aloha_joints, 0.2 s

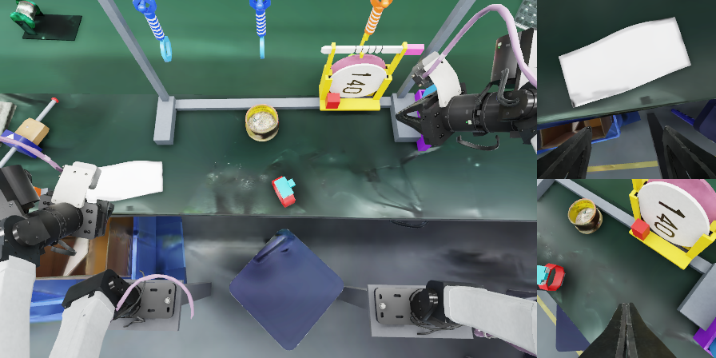R joints -3 85 71 -51 -33 -33, 343 -236 204, 38 53 -76, 65 -74 -19, 0. L joints 26 47 33 -51 10 35, 183 371 108, 44 3 -90, -15 -98 -11, 57. Camera 55 3 715, 30 2 -95, 2 -100 -2
[0.460, 0.829, 0.568, -0.891, 0.168, 0.607, 0.63, -0.055, 1.477, 1.237, -0.895, -0.579, -0.572, 0.00]

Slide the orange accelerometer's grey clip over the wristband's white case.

[0.916, 0.981, 0.546, -0.712, 0.471, 0.966, 0.64, -0.055, 1.477, 1.237, -0.895, -0.579, -0.572, 0.00]
